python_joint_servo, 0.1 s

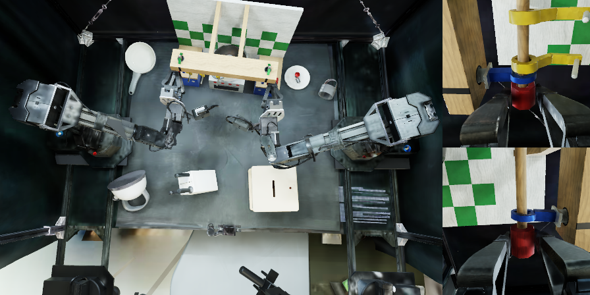R joints 14 9 24 -85 99 34, 127 -110 274, 100 7 1, -1 0 100, 23. L joints -10 0 42 93 95 -41, 168 168 276, 98 -14 11, 10 -2 -99, 23. Camera -200 22 1029, 18 1 -98, 2 -100 -1
right.servo_j([0.240, 0.156, 0.412, -1.477, 1.734, 0.596])
right.gripper.move(0.023)
left.servo_j([-0.183, -0.006, 0.727, 1.626, 1.658, -0.723])
left.gripper.move(0.023)

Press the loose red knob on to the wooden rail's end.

right.servo_j([0.239, 0.159, 0.407, -1.483, 1.725, 0.598])
right.gripper.move(0.000)
left.servo_j([-0.183, -0.027, 0.754, 1.624, 1.662, -0.728])
left.gripper.move(0.000)
